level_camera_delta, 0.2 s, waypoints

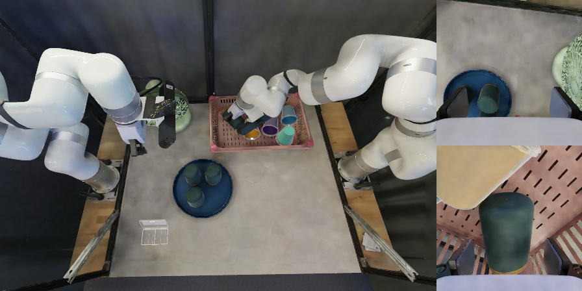R 70 812 546, -18 95 24, -79 0 -61, 79. L -235 555 292, -11 99 7, -11 -8 99, 89. Camera 883, -1 90 43, 100 1 0

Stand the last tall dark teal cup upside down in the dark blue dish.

R501522500500500500499
